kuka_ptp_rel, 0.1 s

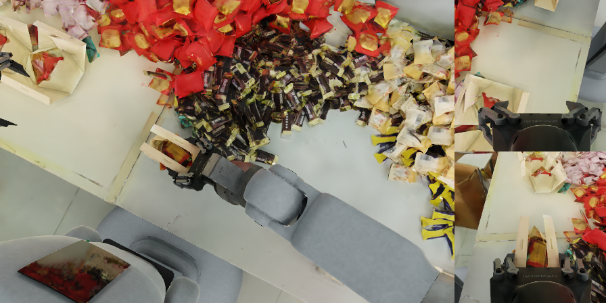R joints 8 42 -88 120 53 -18 -6, 277 38 94, 4 71 -70, 100 -5 0, 65. L joints 87 47 8 -127 -58 -4 18, 233 359 142, 7 -25 -97, -96 -28 0, 102. Camera 211 -116 960, 14 7 -99, 44 -90 0

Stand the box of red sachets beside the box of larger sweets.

R: PTP_REL {A1 -0.87, A2 -2.73, A3 0.45, A4 0.54, A5 -1.43, A6 0.55, A7 -1.14}
R: GRIP(63.2)
L: GRIP(101.5)
